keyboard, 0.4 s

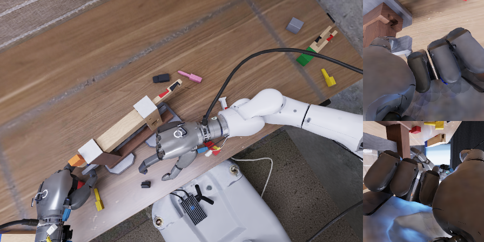R -70 634 -7, -51 53 -68, 86 40 -33, 44, tips -25 -137 238, -22 -186 238, -4 -138 138, 19 -142 130, 32 -145 124. L -258 674 9, 37 85 38, -70 -2 71, 9, tips -43 156 224, -42 172 225, -18 138 131, 4 142 127, 22 145 123. Camera 768, 0 98 21, 100 0 0

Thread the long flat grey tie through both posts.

R> z2 L> d1 f1 z24 thumb -5 -8 4 index -4 11 4
